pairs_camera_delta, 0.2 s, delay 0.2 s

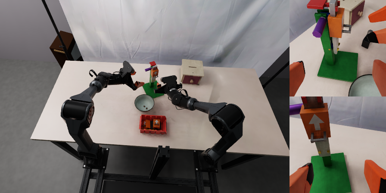R 116 -80 969, -25 -45 86, 96 -21 17, 69. L -41 -106 936, 73 -10 68, 52 72 -46, 90. Camera 943, 2 -54 -84

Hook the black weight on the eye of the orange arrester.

R: position x=+43 y=+47 z=+23 rotation rx=-1.6 ry=+3.9 rz=+5.8 grip=+2 | L: position x=+0 y=+0 z=+0 rotation rx=+0.0 ry=+0.0 rz=+0.0 grip=+1
